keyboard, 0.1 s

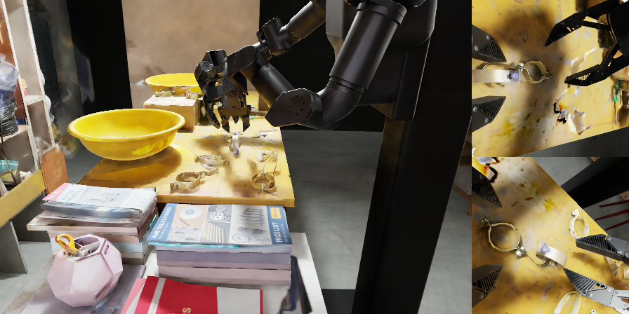R -26 391 1306, 42 78 -47, -84 13 -53, 76. L 5 363 1182, 6 77 64, 100 -6 -1, 47. Camera 459, 0 37 93, 100 -1 0

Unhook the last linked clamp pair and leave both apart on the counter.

R> a1 f1 w1 e1 l1 x1 L> a1 f1 w2 x1
